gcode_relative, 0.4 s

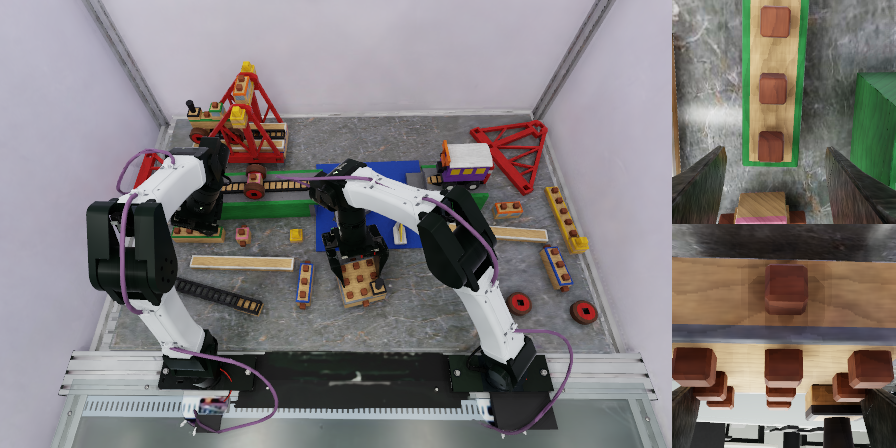R 198 -20 63, -33 -6 -94, 25 -97 -3, 77. L 331 348 68, 1 50 -87, 100 2 2, 47. Camera -110 4 850, 49 3 -87, 1 -100 -3

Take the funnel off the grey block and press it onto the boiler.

T1 G91 G1 X-3.0 Y-0.7 Z6.0 A2.6 B-2.8 C16.0 S63.5
T2 G91 G1 X0.0 Y0.0 Z0.0 A0.0 B0.0 C0.0 S47.1
